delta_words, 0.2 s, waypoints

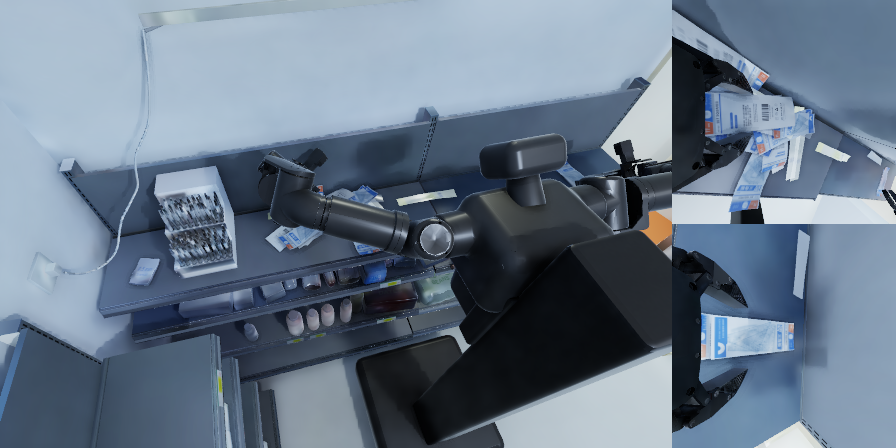R 1015 1007 986, -17 78 61, 96 -2 29, 103. L -37 969 833, 47 85 23, 61 -13 -78, 75. Camera 1027, 0 80 60, 100 0 0

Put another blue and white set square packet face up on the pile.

R left 3 up 21 near 4 tipaway 0 close 1 L up 21 near 5 tipaway 0 close 13
